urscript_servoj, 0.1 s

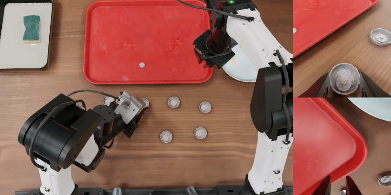R joints 12 123 97 -67 -10 59, 384 -143 72, -8 16 -98, -74 -67 -5, 17. L joints -30 113 10 75 15 9, 271 46 22, 62 -64 -45, -72 -69 -1, 34. Camera 17 29 913, 30 0 -95, -2 -100 0
servoj([0.2035, 2.1424, 1.6942, -1.1766, -0.1743, 1.0225]) # right
rq_move(209) # right
servoj([-0.5220, 1.9749, 0.1701, 1.3171, 0.2551, 0.1542]) # left
rq_move(165) # left

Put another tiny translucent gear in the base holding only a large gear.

servoj([0.1192, 2.1768, 1.7849, -1.1907, -0.1016, 0.9205]) # right
rq_move(210) # right
rq_move(174) # left
